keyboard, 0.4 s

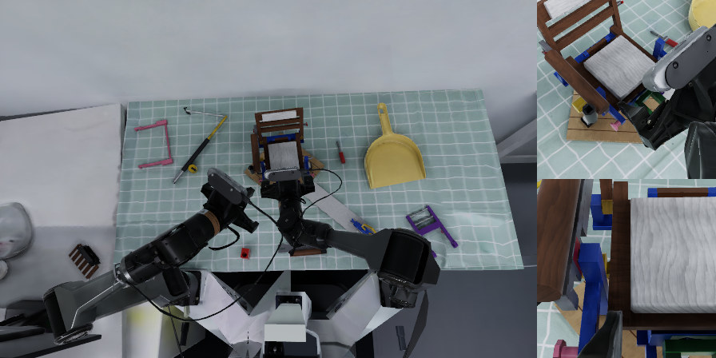R -10 916 299, -9 62 78, 99 1 11, 90. L -92 731 198, 48 65 59, 77 0 -63, 0. Camera 1062, -6 95 30, 100 6 0

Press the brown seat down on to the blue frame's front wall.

R> d1 f1 x1
